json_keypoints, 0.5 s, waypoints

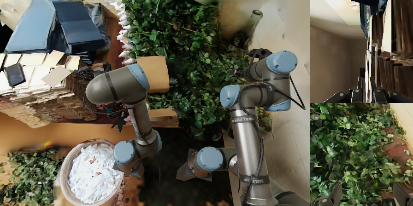R 360 -349 437, 48 -7 -87, -19 -98 -2, 87. L 395 530 365, 10 99 9, -2 9 -100, 14. Camera -169 49 1098, 48 3 -88, 7 -100 0
{"right": {"points": [301.9, -340.0, 541.6, 369.8, -296.2, 437.9, 349.7, -401.7, 435.9]}, "left": {"points": [383.0, 411.5, 354.6, 395.1, 531.9, 347.8, 395.9, 528.9, 381.9]}}

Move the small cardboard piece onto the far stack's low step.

{"right": {"points": [301.9, -340.0, 541.7, 369.8, -296.2, 437.9, 349.7, -401.7, 435.9]}, "left": {"points": [386.9, 439.1, 351.2, 398.7, 559.5, 344.5, 399.6, 556.5, 378.3]}}
